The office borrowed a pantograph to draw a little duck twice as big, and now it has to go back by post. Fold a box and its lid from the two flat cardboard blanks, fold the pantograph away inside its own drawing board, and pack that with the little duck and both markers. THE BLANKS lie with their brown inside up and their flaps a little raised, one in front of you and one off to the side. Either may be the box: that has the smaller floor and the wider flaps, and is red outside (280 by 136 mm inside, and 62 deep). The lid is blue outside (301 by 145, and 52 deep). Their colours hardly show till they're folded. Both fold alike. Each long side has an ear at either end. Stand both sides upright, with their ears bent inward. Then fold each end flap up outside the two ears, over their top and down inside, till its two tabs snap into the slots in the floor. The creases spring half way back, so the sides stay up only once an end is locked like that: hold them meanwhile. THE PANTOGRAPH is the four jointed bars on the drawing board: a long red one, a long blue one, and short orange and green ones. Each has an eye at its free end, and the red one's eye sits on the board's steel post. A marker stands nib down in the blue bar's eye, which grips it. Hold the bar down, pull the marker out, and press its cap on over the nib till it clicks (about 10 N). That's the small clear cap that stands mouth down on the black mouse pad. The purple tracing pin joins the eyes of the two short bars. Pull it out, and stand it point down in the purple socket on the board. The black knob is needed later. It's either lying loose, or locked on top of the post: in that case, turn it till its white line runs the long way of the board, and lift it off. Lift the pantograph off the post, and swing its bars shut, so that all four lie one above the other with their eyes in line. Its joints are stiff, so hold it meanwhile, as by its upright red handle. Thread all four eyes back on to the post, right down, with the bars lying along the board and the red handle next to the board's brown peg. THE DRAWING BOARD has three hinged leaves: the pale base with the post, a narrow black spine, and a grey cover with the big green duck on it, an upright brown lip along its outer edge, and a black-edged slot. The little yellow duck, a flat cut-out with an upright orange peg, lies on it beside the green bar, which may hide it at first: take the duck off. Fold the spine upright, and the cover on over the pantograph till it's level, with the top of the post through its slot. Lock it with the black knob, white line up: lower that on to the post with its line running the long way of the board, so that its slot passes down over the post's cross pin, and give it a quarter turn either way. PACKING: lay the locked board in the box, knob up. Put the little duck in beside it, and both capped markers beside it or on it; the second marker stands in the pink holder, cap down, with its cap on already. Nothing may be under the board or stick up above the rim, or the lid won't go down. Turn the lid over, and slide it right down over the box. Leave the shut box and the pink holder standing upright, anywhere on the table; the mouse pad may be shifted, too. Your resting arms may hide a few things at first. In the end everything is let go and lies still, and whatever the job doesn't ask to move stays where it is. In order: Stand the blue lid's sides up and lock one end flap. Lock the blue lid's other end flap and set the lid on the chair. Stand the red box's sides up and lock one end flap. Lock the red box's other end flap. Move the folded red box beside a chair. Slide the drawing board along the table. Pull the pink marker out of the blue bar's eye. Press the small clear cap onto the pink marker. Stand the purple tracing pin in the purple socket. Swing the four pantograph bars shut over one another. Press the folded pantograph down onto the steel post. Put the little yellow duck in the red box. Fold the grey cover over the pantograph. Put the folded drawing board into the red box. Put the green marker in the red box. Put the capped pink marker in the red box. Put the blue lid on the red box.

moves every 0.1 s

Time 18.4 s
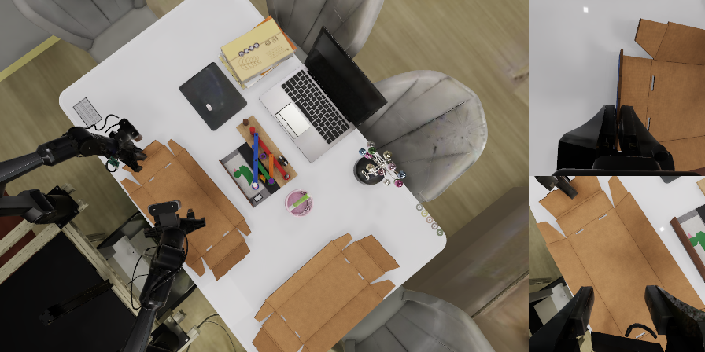C585 R441728245485589543598507519056 L405753291532595498562477425002

R503492552509483506500 L501498503511502508499
R506491570514476506500 L500499503515502511499
R505491573518474506500 L498501502516503514499
R500489546514482505500 L498502501511503510499
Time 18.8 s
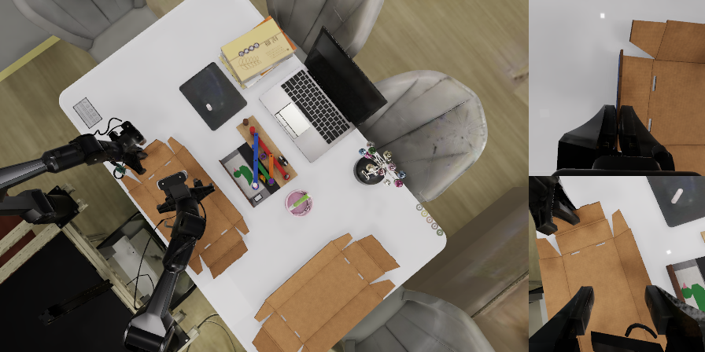C585 R446731267472583548591506541056 L405752292523597512563495422002

R496486520509490505500 L497502501507502506499
R493483503505496504500 L496504501503501504499
R493479499504498504500 L496504500501502504499
R493479499504499504500 L496504499501502503499
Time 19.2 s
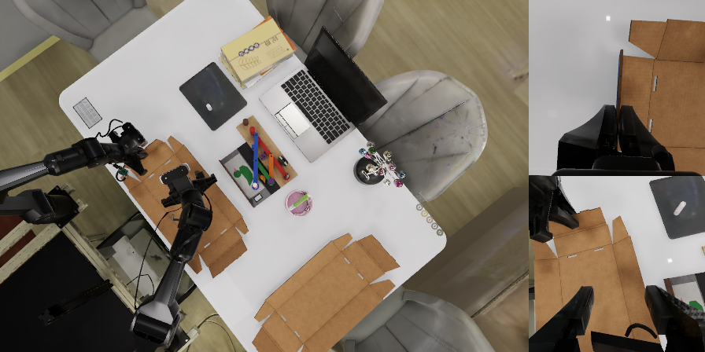C585 R446732270469582549588506546056 L405752292521597515563498422002

R493480498504499504500 L496504499501502503499
R493481498504499504500 L496504499501502503499
R493482498504499504500 L496504499501502503499
R493481498504499504500 L496504499501502503499
R493481498504499505500 L496504499501502503499
